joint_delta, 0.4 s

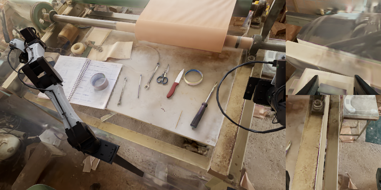R joints 17 65 53 -33 12 11, 328 -257 197, 73 0 -68, 1 -100 1, 98. L joints 54 157 148 -25 -50 -27, 287 934 134, -31 88 -36, 94 33 -1, 40. Camera -51 -98 700, 42 36 -83, 37 -91 -21

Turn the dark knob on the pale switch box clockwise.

R500500500500500500501 L499503504507496502484
